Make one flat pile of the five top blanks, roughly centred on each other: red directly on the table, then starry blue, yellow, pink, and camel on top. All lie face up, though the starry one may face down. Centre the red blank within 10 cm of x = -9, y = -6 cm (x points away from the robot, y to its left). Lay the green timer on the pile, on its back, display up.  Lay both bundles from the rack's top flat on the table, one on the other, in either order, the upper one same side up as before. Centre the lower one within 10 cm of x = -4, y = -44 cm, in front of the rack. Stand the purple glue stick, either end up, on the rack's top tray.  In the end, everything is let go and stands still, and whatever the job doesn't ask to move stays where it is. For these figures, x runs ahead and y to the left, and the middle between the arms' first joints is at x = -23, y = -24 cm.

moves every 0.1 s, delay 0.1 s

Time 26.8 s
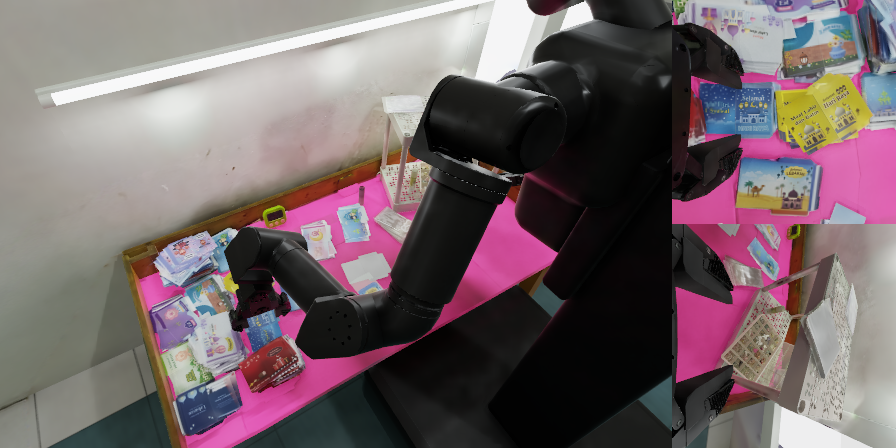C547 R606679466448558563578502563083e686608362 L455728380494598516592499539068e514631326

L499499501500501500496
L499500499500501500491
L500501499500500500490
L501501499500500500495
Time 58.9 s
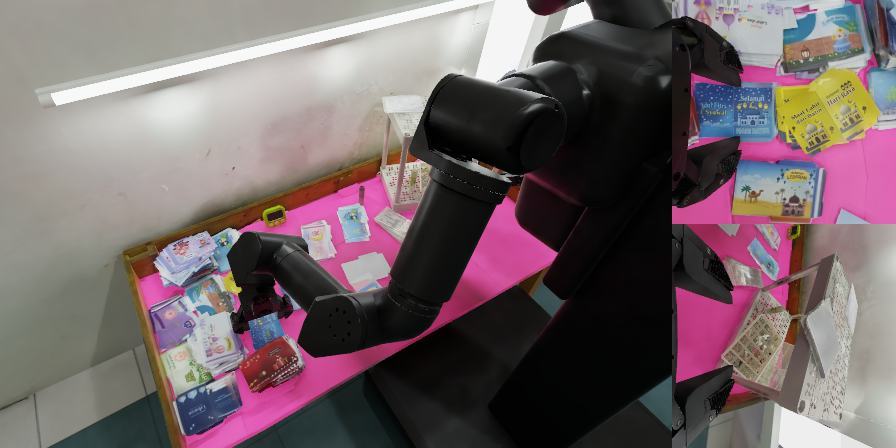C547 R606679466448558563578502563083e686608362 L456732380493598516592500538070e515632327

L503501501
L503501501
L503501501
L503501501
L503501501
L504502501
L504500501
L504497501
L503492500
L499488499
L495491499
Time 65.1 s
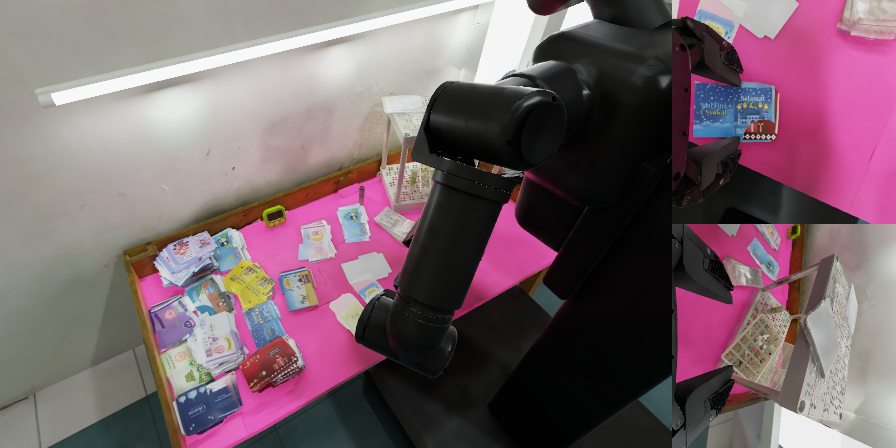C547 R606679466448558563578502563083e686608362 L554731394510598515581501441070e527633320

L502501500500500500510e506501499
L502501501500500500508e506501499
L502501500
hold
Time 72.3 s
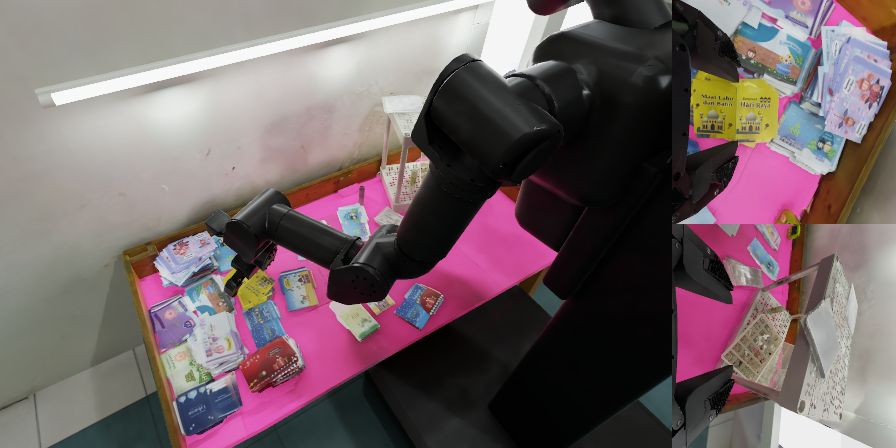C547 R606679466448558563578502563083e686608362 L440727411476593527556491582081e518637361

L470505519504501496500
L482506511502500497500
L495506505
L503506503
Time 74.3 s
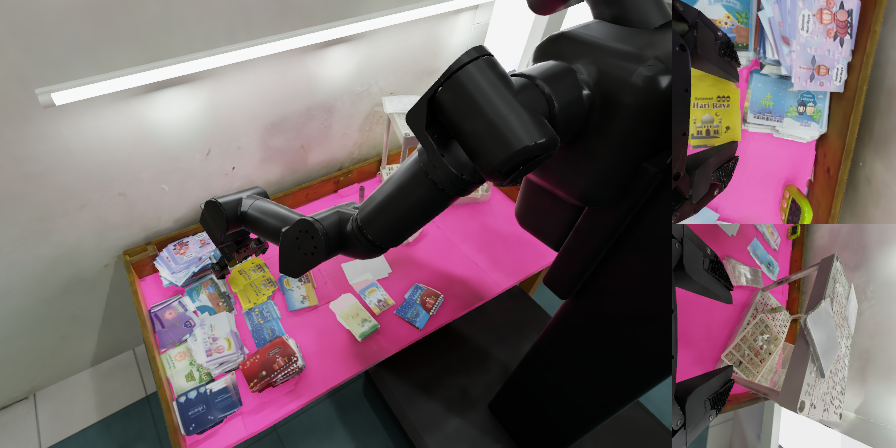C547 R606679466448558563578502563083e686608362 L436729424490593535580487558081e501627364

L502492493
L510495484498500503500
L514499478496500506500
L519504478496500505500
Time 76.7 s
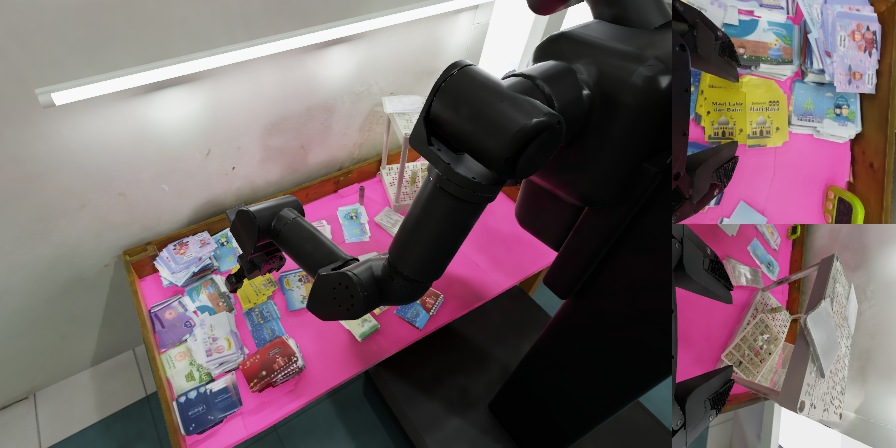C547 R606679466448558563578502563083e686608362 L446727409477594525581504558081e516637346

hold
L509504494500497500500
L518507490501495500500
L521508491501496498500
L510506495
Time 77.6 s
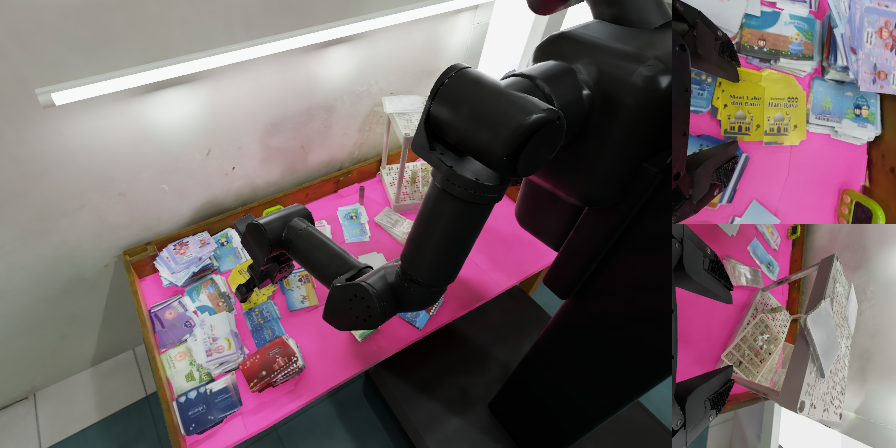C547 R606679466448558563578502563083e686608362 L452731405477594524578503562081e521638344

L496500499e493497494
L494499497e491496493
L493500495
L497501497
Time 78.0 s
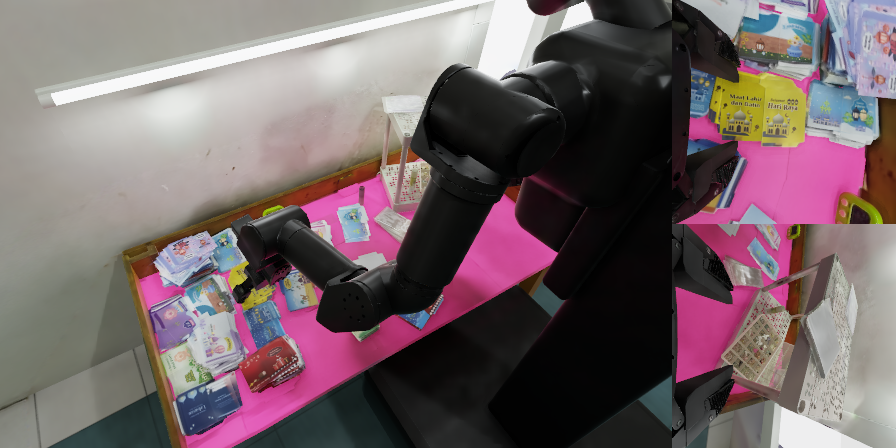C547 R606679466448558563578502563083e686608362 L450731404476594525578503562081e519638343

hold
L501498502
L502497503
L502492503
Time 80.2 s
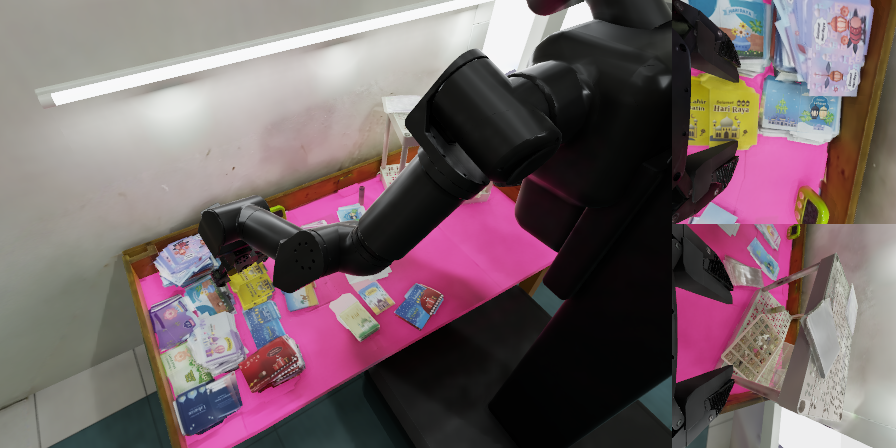C547 R606679466448558563578502563083e686608362 L438730419491593536582486556081e501628357

L506500505
L507500506
L507500505
L505500503
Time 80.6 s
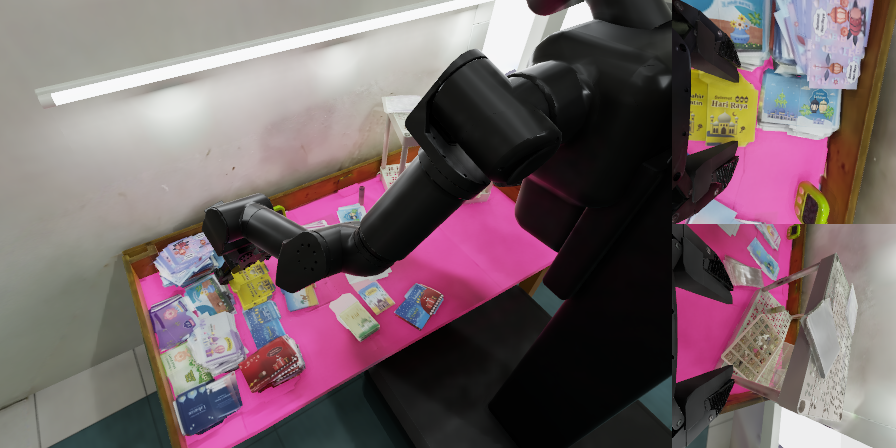C547 R606679466448558563578502563083e686608362 L440730420491593535582487556081e502629357

L503500502
L500499500
L499497499
L498493499
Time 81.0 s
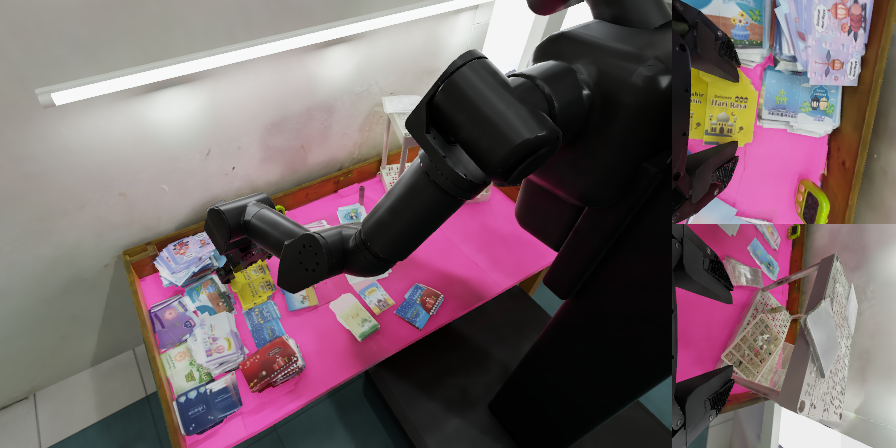C547 R606679466448558563578502563083e686608362 L441729421491593535582487556081e502629357

L497489498
L498492499
L499497499
hold
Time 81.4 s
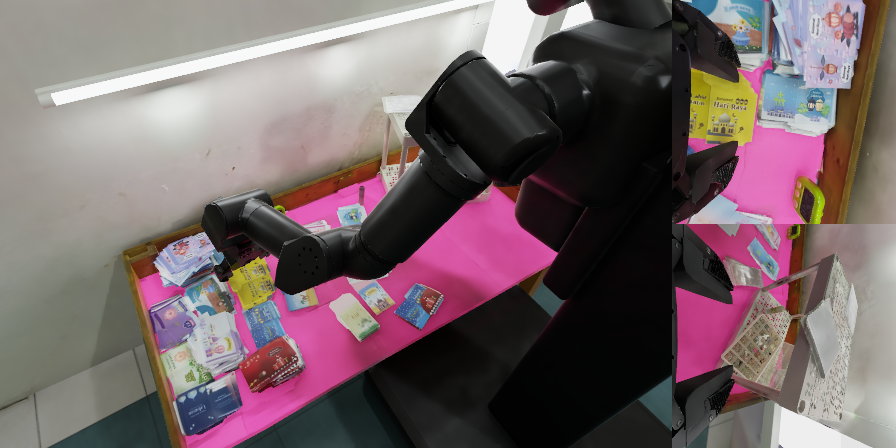C547 R606679466448558563578502563083e686608362 L440727420491593535582487556081e502629355

hold
hold
L503502493497503504500
L507504486494505509500
L510507482493506510500
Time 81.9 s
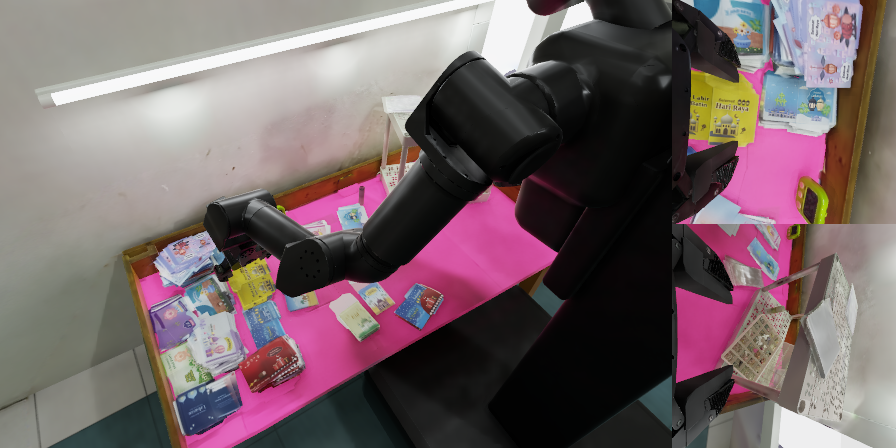C547 R606679466448558563578502563083e686608362 L440727417486594532584495553081e504631353

L512508485495506508500
L509506489496504505500
L506506495498502502500
L502505500
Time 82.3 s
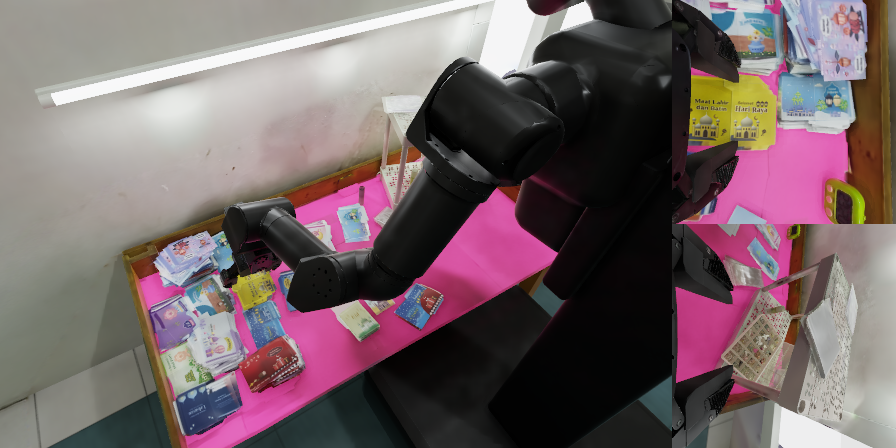C547 R606679466448558563578502563083e686608362 L443729413480594528587504549081e508633347

L502506501
L502506501
L503506502
L503505501
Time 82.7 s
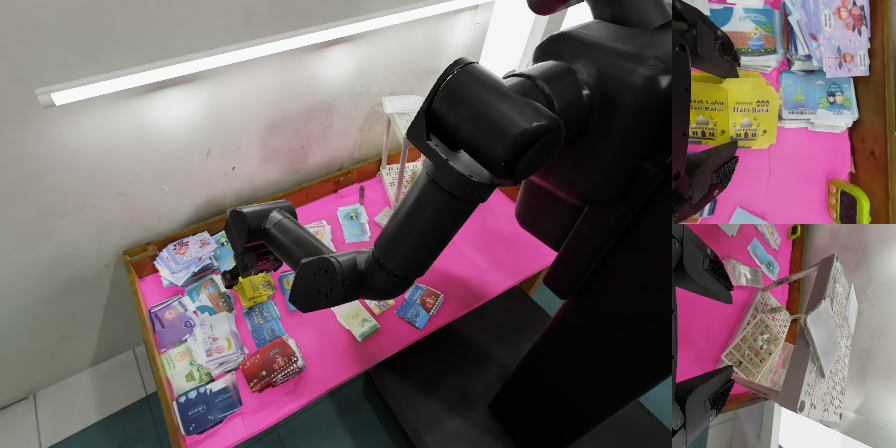C547 R606679466448558563578502563083e686608362 L444731413480594528587504548081e509633348

L505504502
L504502503
L505502503
L504502503
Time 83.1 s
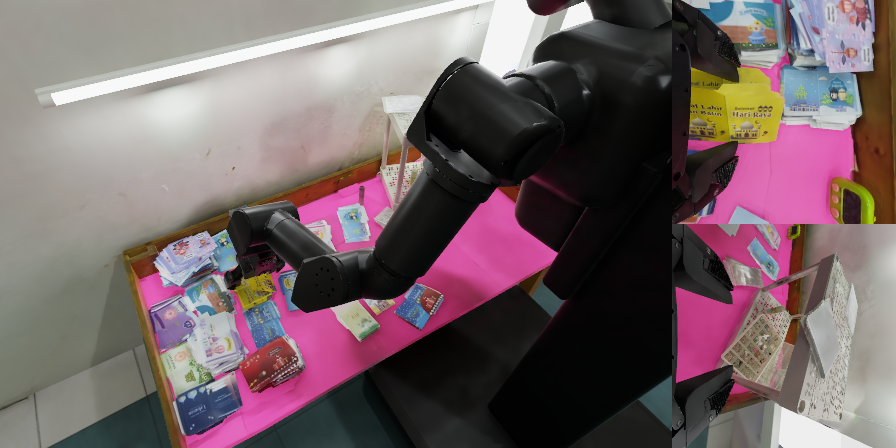C547 R606679466448558563578502563083e686608362 L445732414480594528587504548081e510634348

L505502502
L504501502
L503501501
hold
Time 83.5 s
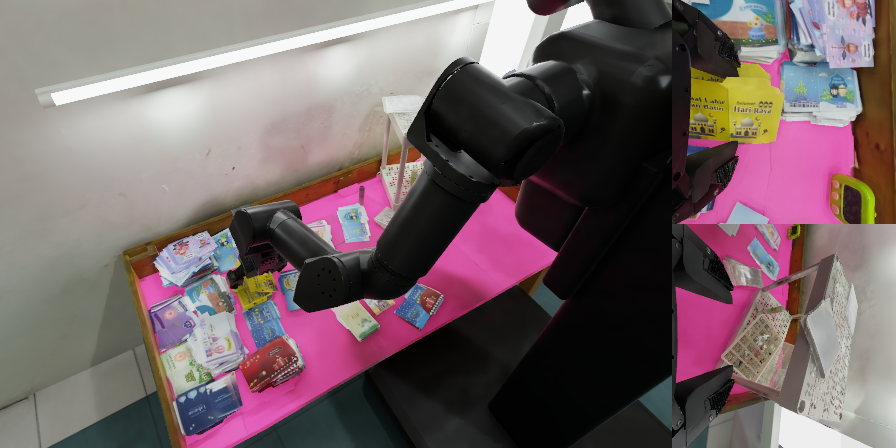C547 R606679466448558563578502563083e686608362 L446732414480594528587504548081e510634348

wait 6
L501501501
L501501501
L503501502
L504501502
L503501502
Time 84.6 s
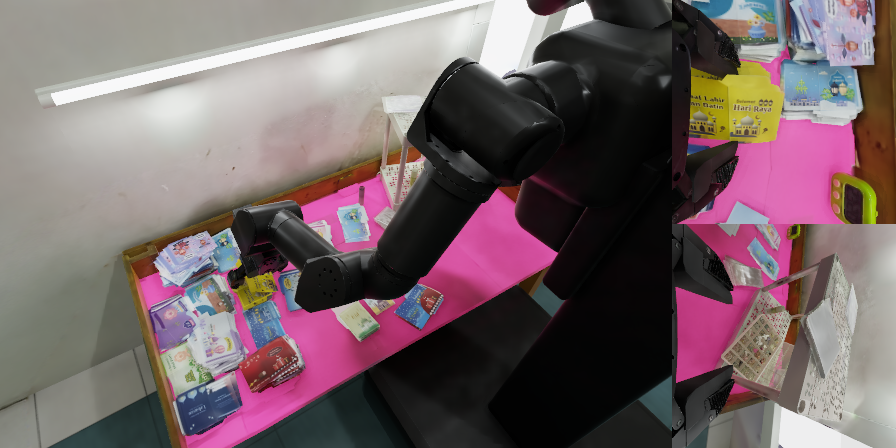C547 R606679466448558563578502563083e686608362 L447732415479594528587505548081e511634348

L502501501
hold
hold
hold
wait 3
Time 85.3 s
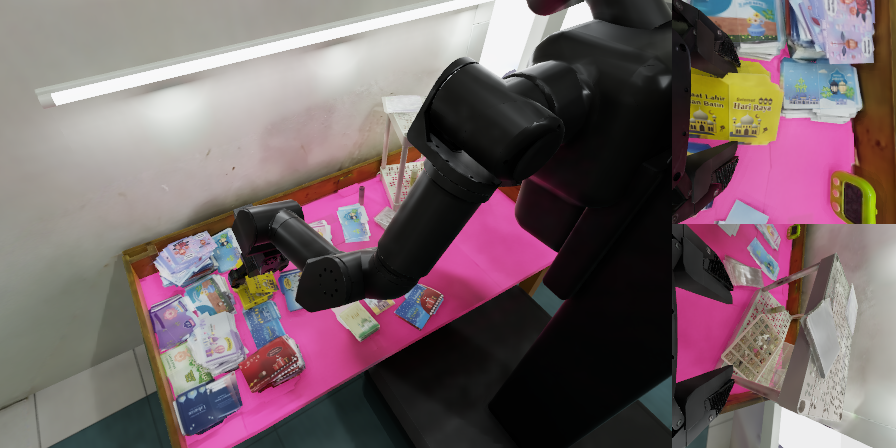C547 R606679466448558563578502563083e686608362 L447732415480594528587505548081e511635349

L502500501
L503500501
L502500501
hold
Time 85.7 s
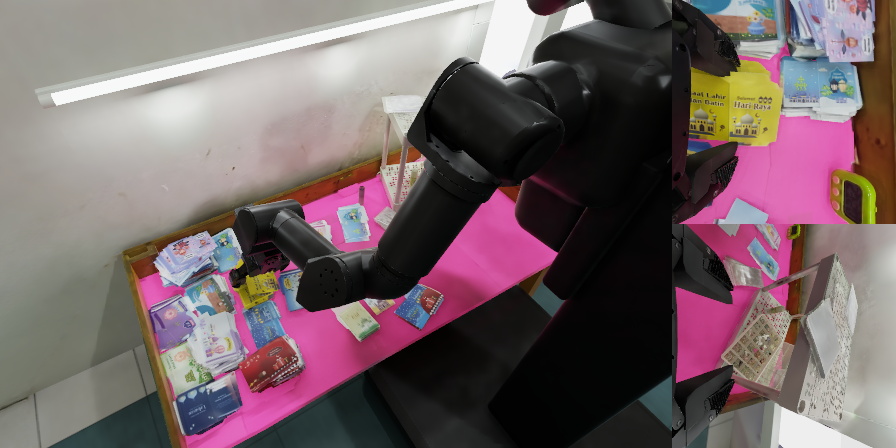C547 R606679466448558563578502563083e686608362 L447732415480594528587505548081e511635349

hold
hold
L500500499500500500491
L500500499500500500491
L500500499500500500492
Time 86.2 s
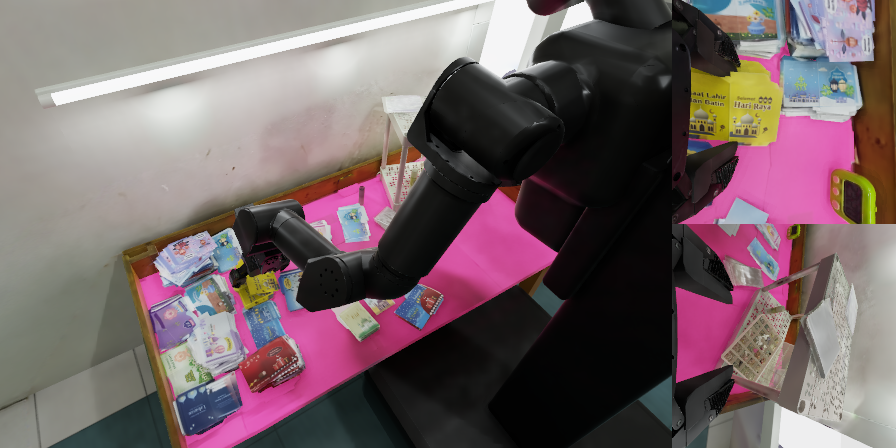C547 R606679466448558563578502563083e686608362 L447732415480594528587505548081e511635349

hold
hold
L501499500
L501498500
L500492500
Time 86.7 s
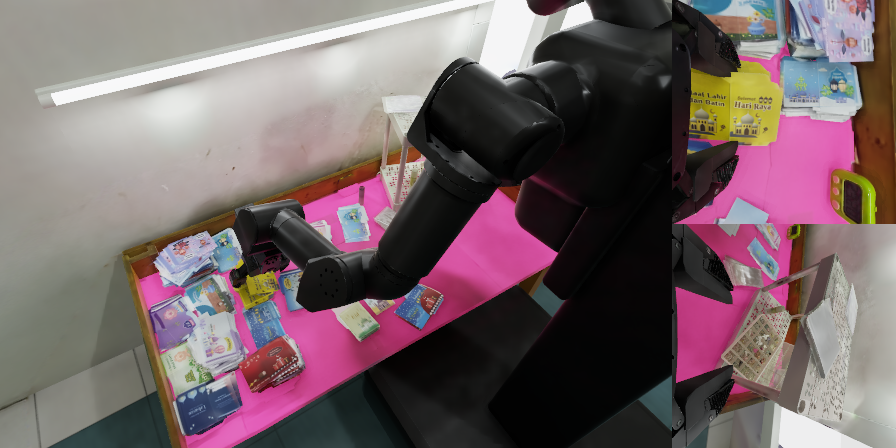C547 R606679466448558563578502563083e686608362 L448732415480594528587505548080e511635348

L499486500
L496488499
L494493499
L495497498
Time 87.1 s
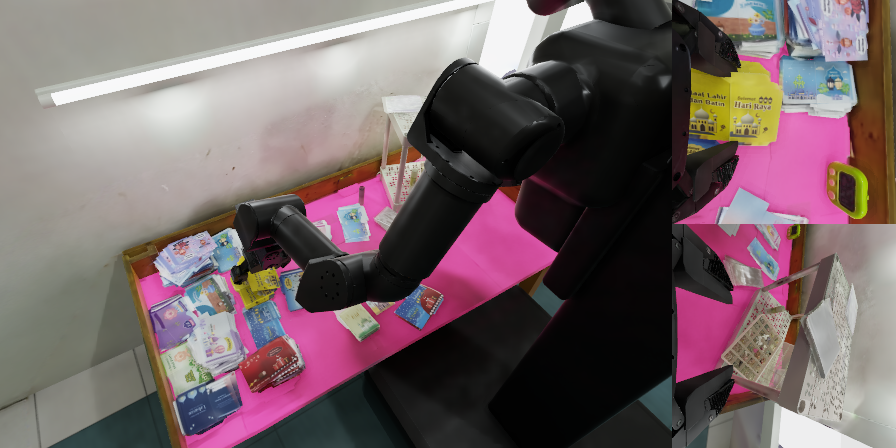C547 R606679466448558563578502563083e686608362 L449729416481594528588504548080e511635347

L494497499
L494497499
L495497499
L496498500
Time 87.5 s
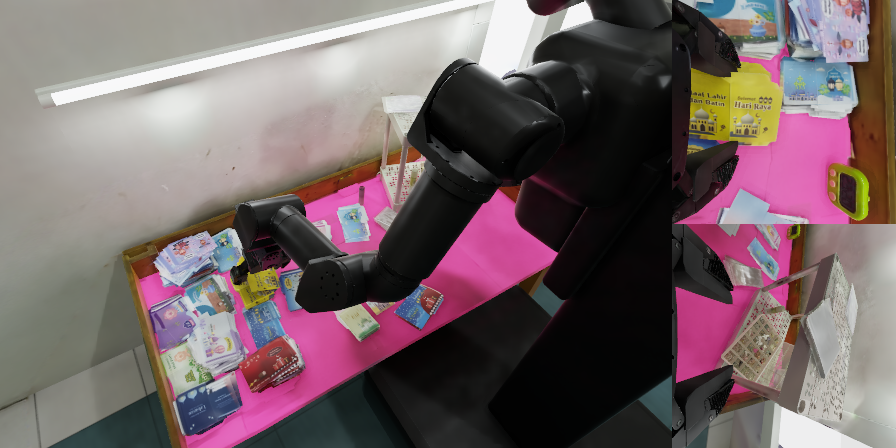C547 R606679466448558563578502563083e686608362 L448729415480594528588504548080e511635347

L497499500
L498499500
hold
hold
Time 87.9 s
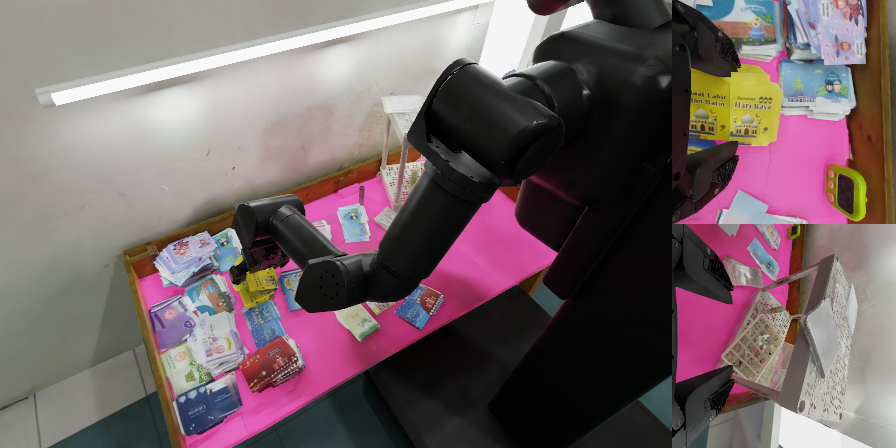C547 R606679466448558563578502563083e686608362 L448729415480594528588504548080e512635346

hold
L509481498
L519462496
L529470496501505500490
L535487494500510499490
L535497491499510498490
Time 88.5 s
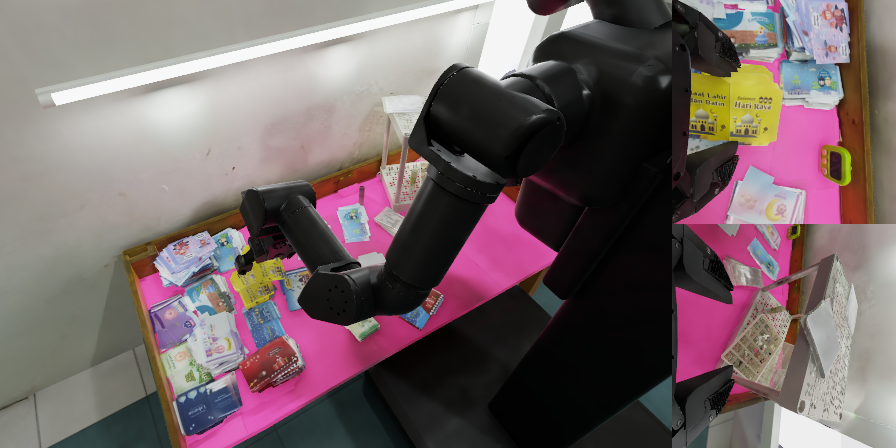C547 R606679466448558563578502563083e686608362 L456717414481594529589505544080e514635340

L534499493500510498490
L537501492499512498490
L539502491499512498490
L524502495500507499490
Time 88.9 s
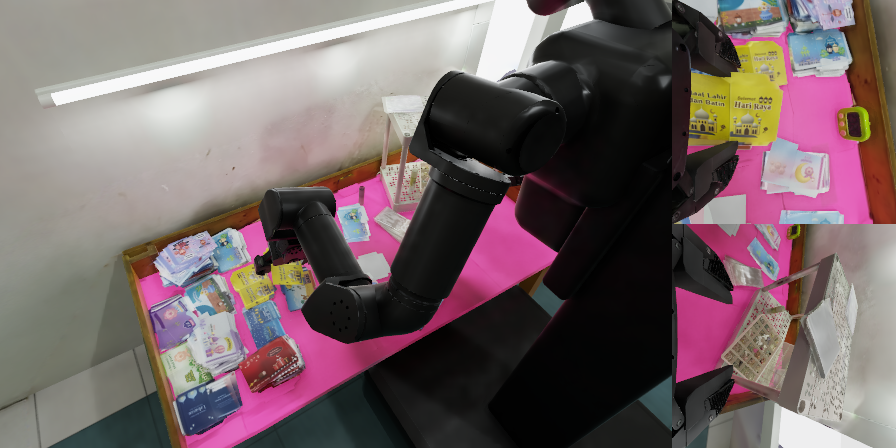C547 R606679466448558563578502563083e686608362 L471716411488594531596503528080e516633330

L525502495500508499490
L532501494500511499490
L540502491499512498490
L525502494499507499490
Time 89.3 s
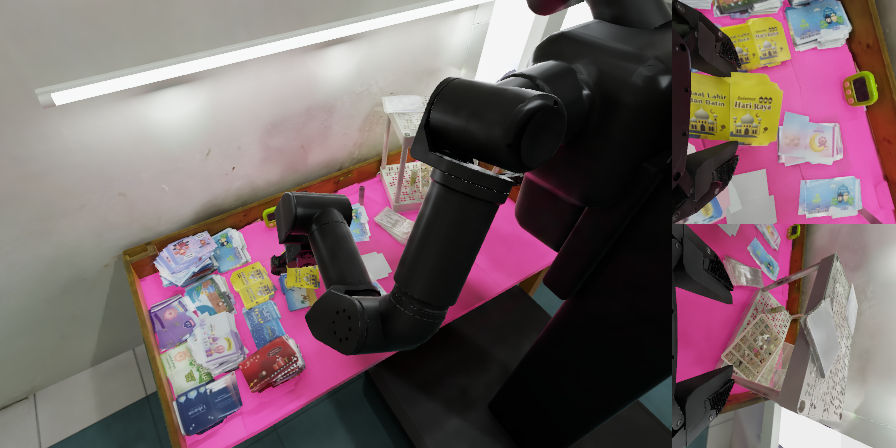C547 R606679466448558563578502563083e686608362 L483717409493594532599502515080e517631323

L524502495499507499490
L531501494500510499490
L540501492500512498490
L525502493499508498490e496492490
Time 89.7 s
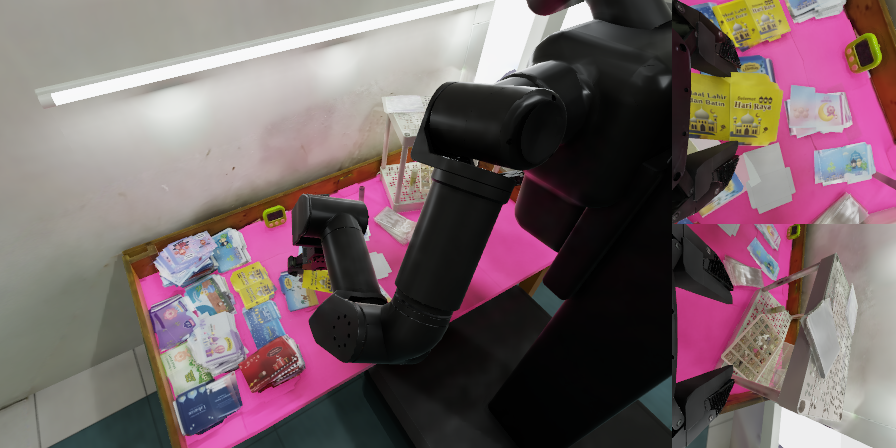C547 R606679466448558563578502563083e686608362 L494717407498595533600501503080e517629318

L524502494499508499490e494492492
L530500494500510499490
L542501492500512497490
L526502494499507498490
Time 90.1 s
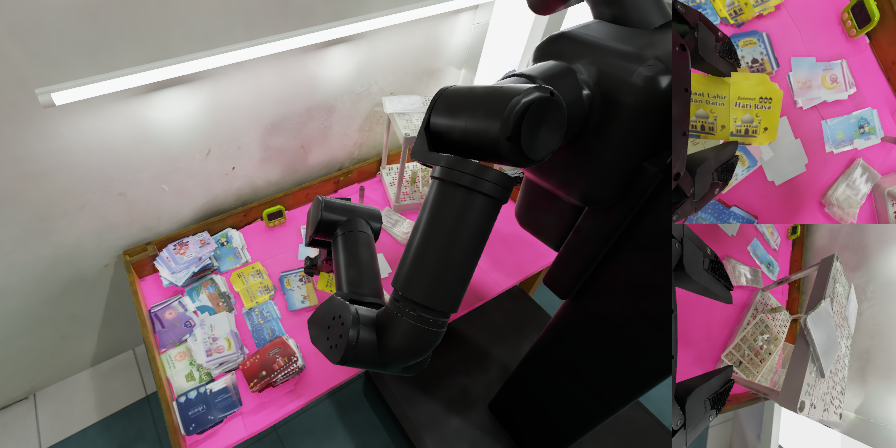C547 R606679466448558563578502563083e686608362 L503717405503595532600500492080e516626315

L525501494499507499490
L531500494500510499490
L540501492500513498490
L525501493499508499490
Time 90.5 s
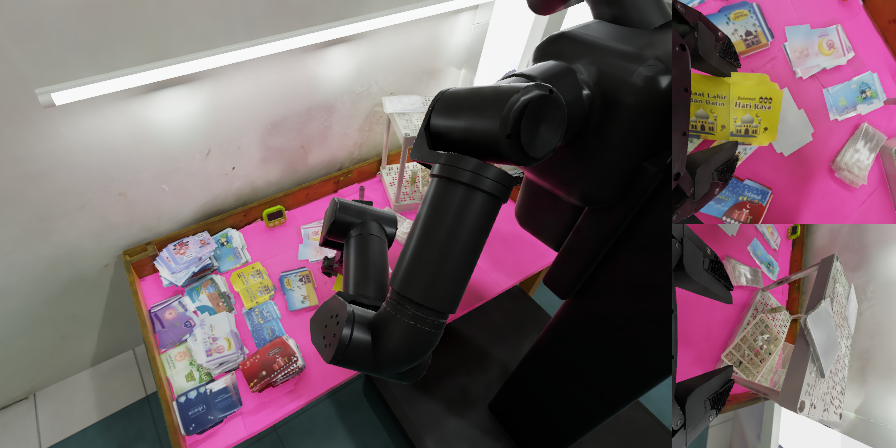C547 R606679466448558563578502563083e686608362 L516717402509595531597498477080e514624312

L525501494499507499490
L531501493500510499504
L539500493500512498490
L524500494499507499493
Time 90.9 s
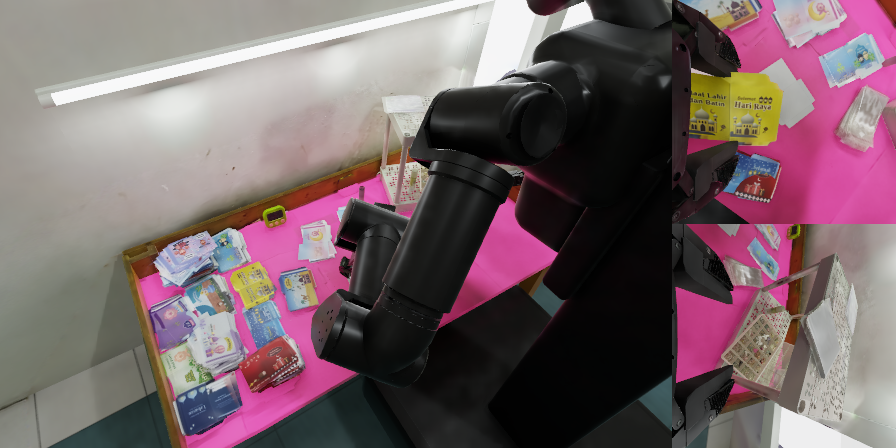C547 R606679466448558563578502563083e686608362 L527717400514595529593497464080e513622311

L524500495499507499493
L530500494500510499493
L539500493500513498490
L524500495500508499490
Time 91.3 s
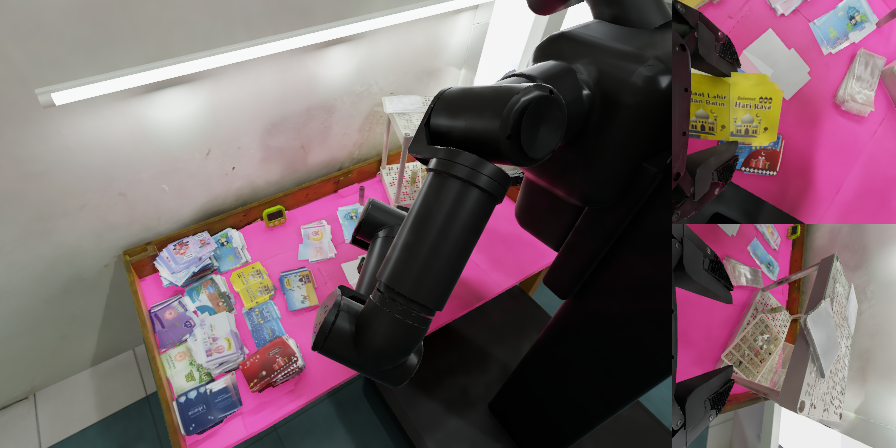C547 R606679466448558563578502563083e686608362 L537717398518595527589496455080e511622312

L524503496500507499490
L530507495500509499504
L533508493499510498500
L524517495499505499490
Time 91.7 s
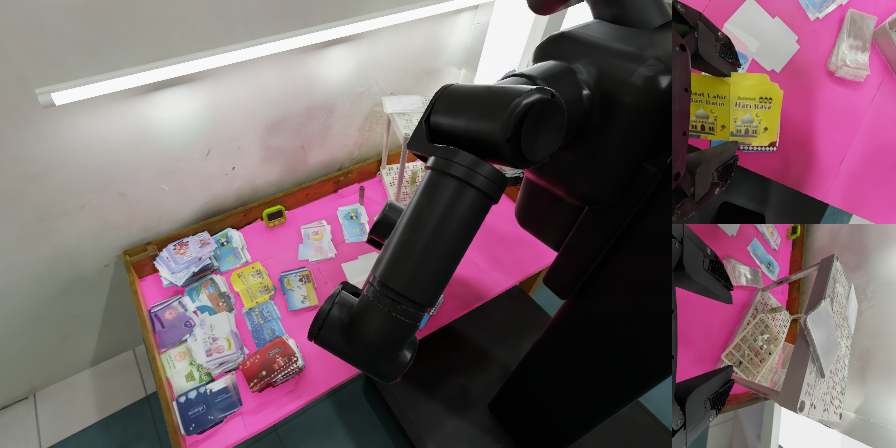C547 R606679466448558563578502563083e686608362 L549719395523595523582495443080e511623314

L517524498
L515523496
L512518497500501499504
L509512499
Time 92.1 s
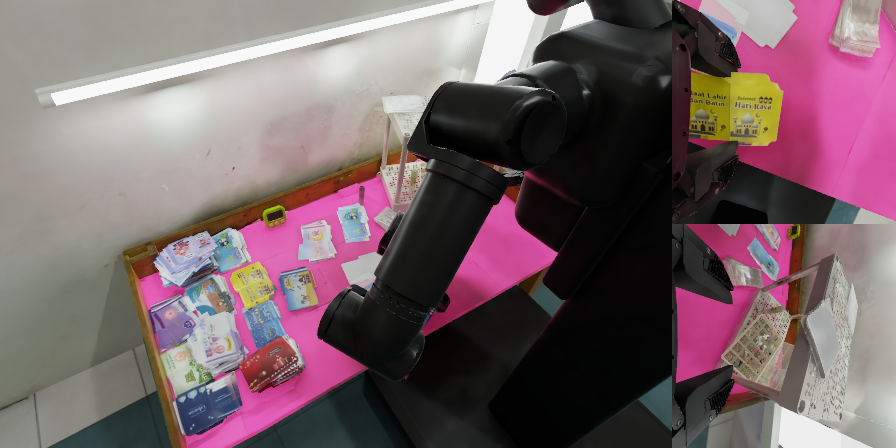C547 R606679466448558563578502563083e686608362 L554727394523595523581494442080e514626316

L504508500500500500490
L502507501
L502506500
L502503500500500499504
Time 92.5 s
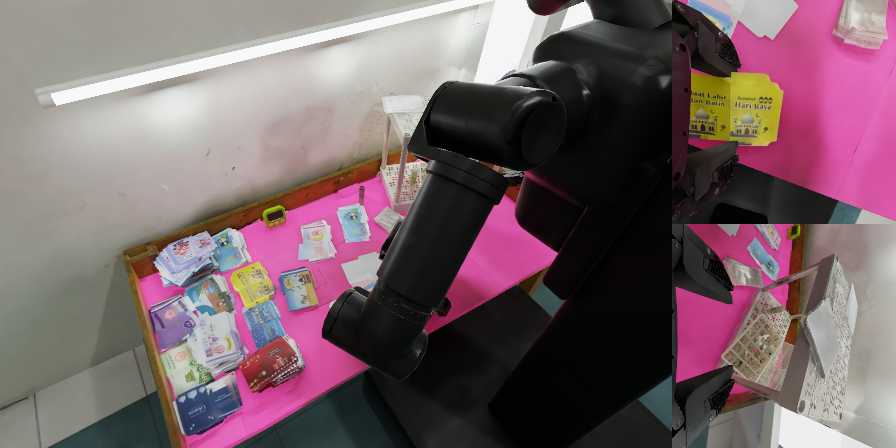C547 R606679466448558563578502563083e686608362 L554731394523595523581495442080e515627316

L503501501
L502501500500500499490
L503500500500500500514
L503500499
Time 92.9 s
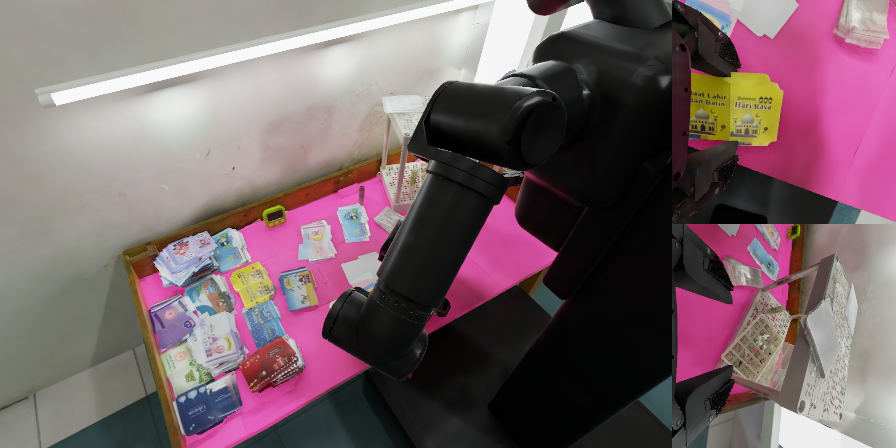C547 R606679466448558563578502563083e686608362 L554731394523594523581495441080e515627316

L503500500
hold
hold
hold
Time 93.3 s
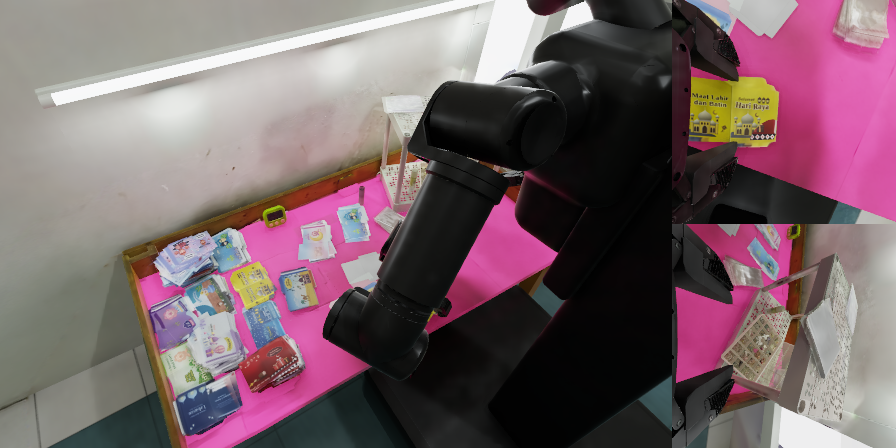C547 R606679466448558563578502563083e686608362 L555731394523594523581495441082e515627316

hold
L499499500
L498498501
L497491502
L496485503
L497490502
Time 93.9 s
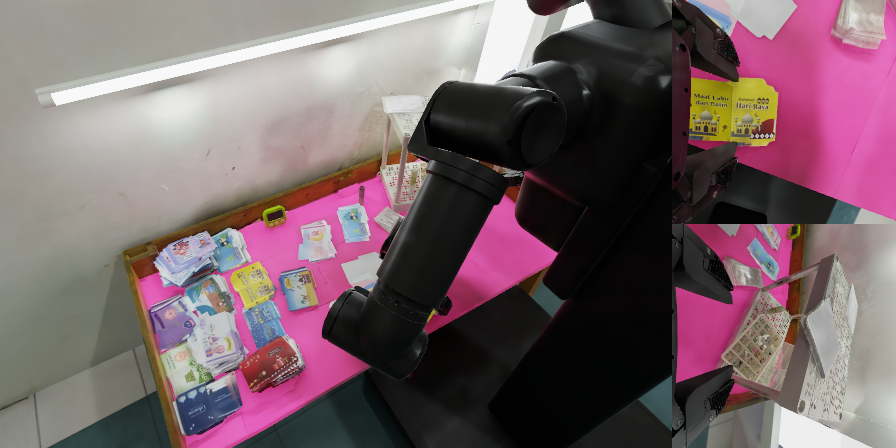C547 R606679466448558563578502563083e686608362 L554728395523594523581494441082e515627316

L499497500
hold
hold
hold
hold
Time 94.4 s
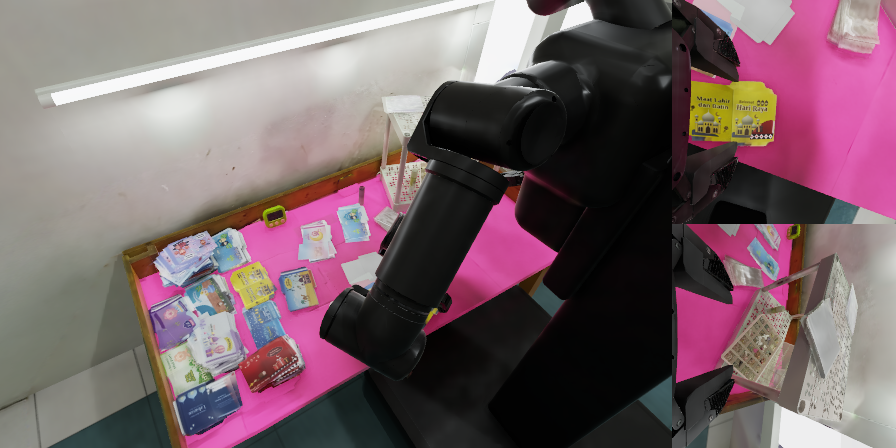C547 R606679466448558563578502563083e686608362 L554727395523594523581495441082e514626316

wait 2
L490481507
L481463514
L471471524503496500500
L469488525503492500500
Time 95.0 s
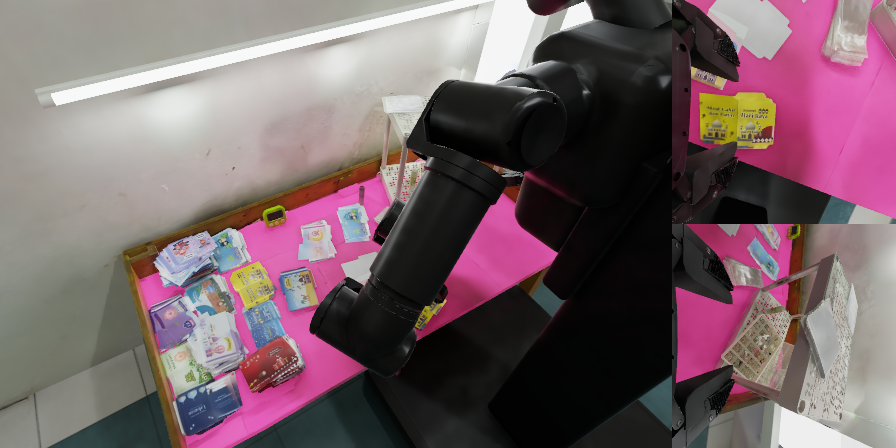C547 R606679466448558563578502563083e686608362 L548718400524594524582494443082e511625317

L468496521502491500500
L470498522503491500500
L470500523503491500500
L471501522503491499500
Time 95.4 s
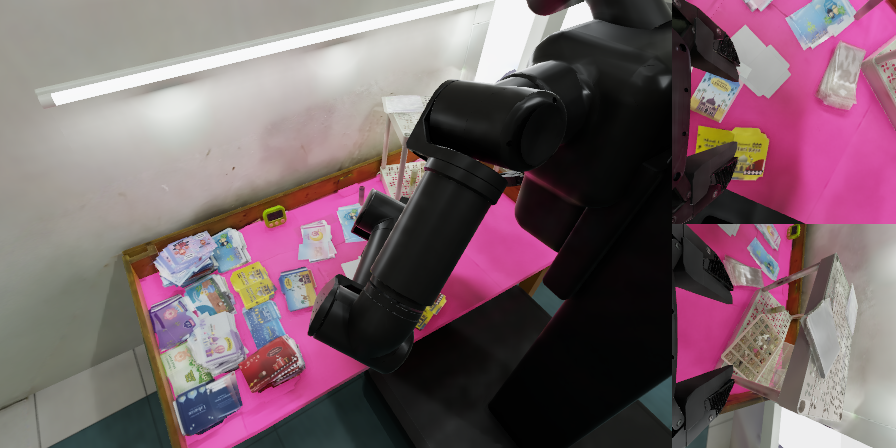C547 R606679466448558563578502563083e686608362 L537717407521593529588495452082e510625318

L480499516502494500500
L479499516502494500500
L475500520503492499500
L468500523503491500500
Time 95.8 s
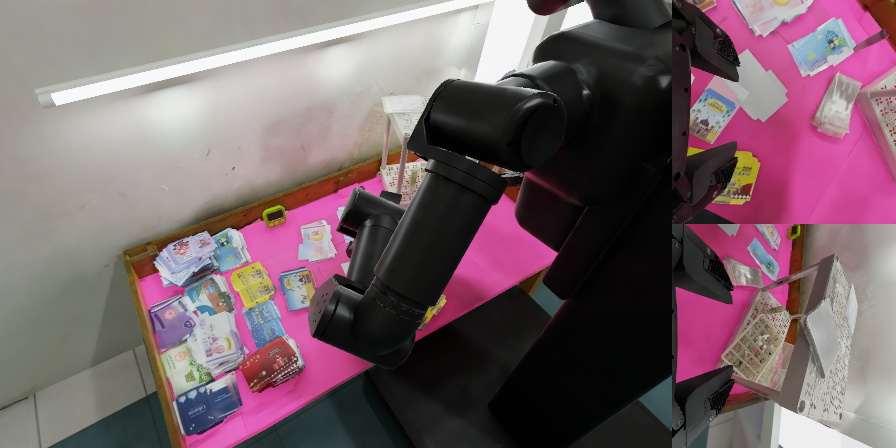C547 R606679466448558563578502563083e686608362 L526717415518592535593496463082e511627320

L480500516502494500500
L480499517502494500500
L475500520502492500500
L468499524503491500500
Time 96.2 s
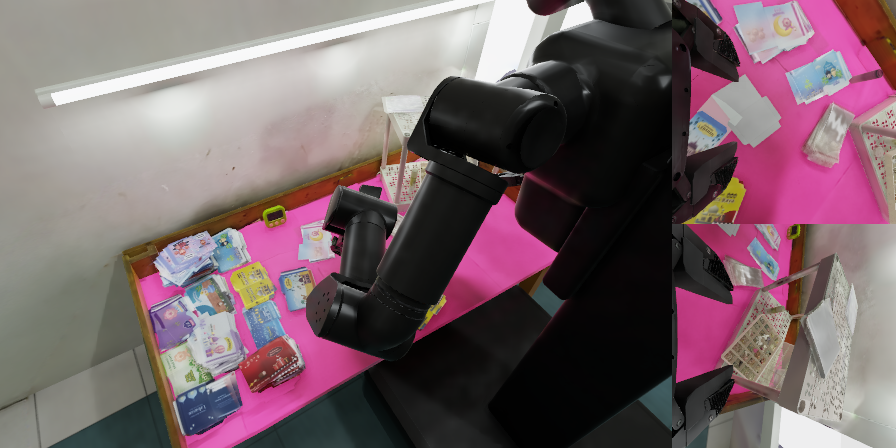C547 R606679466448558563578502563083e686608362 L518717421515591538595496470082e512629323

L480499516502494500500
L480499516502494500500
L475500520503492499500
L468499523503491500500
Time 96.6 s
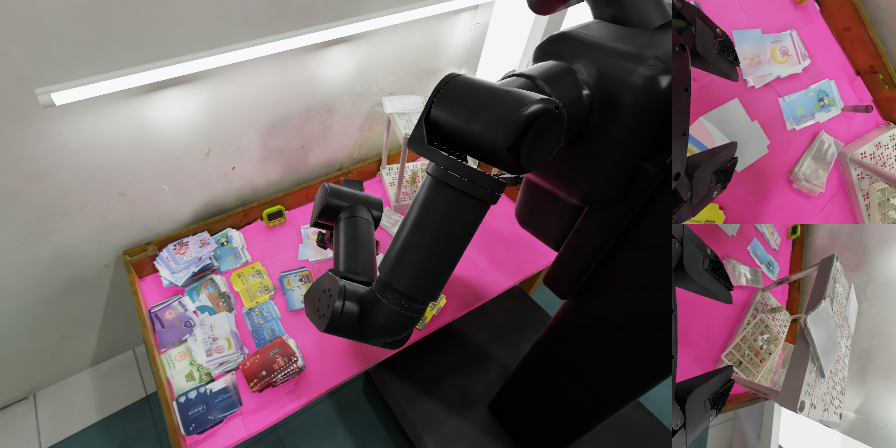C547 R606679466448558563578502563083e686608362 L508717428512590542598497480082e512631327

L480499516502494500500
L481499517502494500500
L475501520503493499500
L471499522503492500500
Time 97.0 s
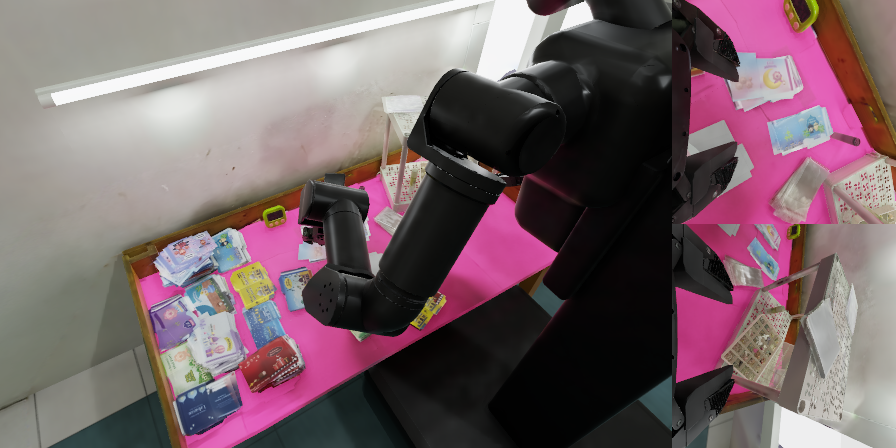C547 R606679466448558563578502563083e686608362 L499717435508589545599497490082e513633333

L480499515502494500500
L488505512501497500500
L489511509
L491511508
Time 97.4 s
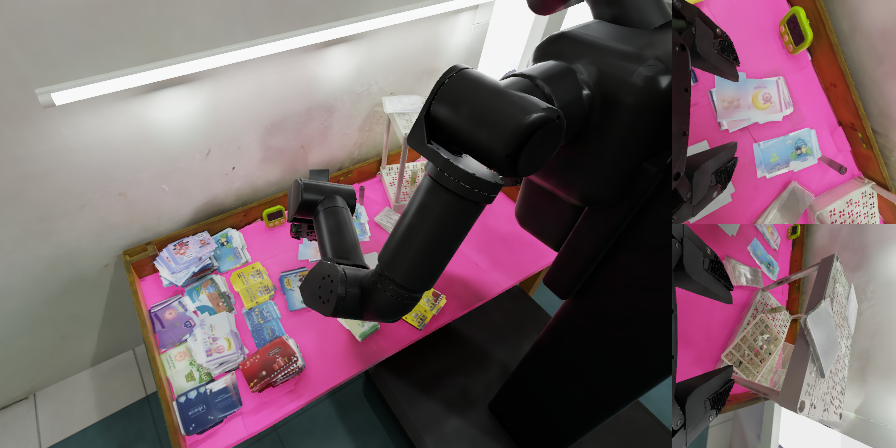C547 R606679466448558563578502563083e686608362 L491719440504588548600497497082e512634338

L493509507501499500500
L495507506
L496506505
L496505505
